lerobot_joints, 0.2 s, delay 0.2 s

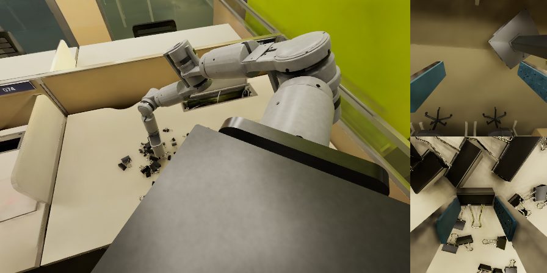R joints -32 73 -3 -25 89 57 -38, 485 -427 17, 0 0 -100, 72 -69 0, 43. L joints -142 -67 123 -107 -64 131 -15, 414 411 400, -4 -5 -100, -66 -75 6, 94. Torso joints 425. Base. Head -63 52. Camera 28 -58 861, 29 -53 -80, -89 -45 -2
{"right_j1.pos": -31.8, "right_j2.pos": 72.6, "right_j3.pos": -3.5, "right_j4.pos": -24.5, "right_j5.pos": 88.6, "right_j6.pos": 56.9, "right_j7.pos": -37.8, "right_grip.pos": 46, "left_j1.pos": -142.5, "left_j2.pos": -66.6, "left_j3.pos": 123.5, "left_j4.pos": -107.4, "left_j5.pos": -63.8, "left_j6.pos": 131.1, "left_j7.pos": -15.4, "left_grip.pos": 100, "t1.pos": 424.6, "forward.pos": 0.0, "left.pos": 0.0, "turn_left.pos": 0.0, "pan.pos": -63.1, "tilt.pos": 51.9}

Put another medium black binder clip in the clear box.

{"right_j1.pos": -31.6, "right_j2.pos": 72.4, "right_j3.pos": -3.9, "right_j4.pos": -26.0, "right_j5.pos": 88.5, "right_j6.pos": 57.1, "right_j7.pos": -37.2, "right_grip.pos": 31, "left_j1.pos": -142.5, "left_j2.pos": -66.6, "left_j3.pos": 123.5, "left_j4.pos": -107.4, "left_j5.pos": -63.8, "left_j6.pos": 131.1, "left_j7.pos": -15.4, "left_grip.pos": 100, "t1.pos": 424.6, "forward.pos": 0.0, "left.pos": 0.0, "turn_left.pos": 0.0, "pan.pos": -63.0, "tilt.pos": 51.9}
